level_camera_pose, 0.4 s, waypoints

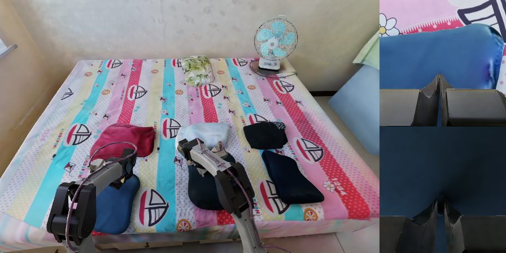R 94 828 469, 61 75 25, 39 -2 -92, 9. L -376 838 406, -72 67 15, 21 0 98, 0. Camera 894, 0 73 68, 100 1 0
R524707367561575525539498408009 L406710352428567515521500598000

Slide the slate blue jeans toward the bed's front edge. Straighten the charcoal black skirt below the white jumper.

R523706367562574526539499408028 L406708350428567518526501597041
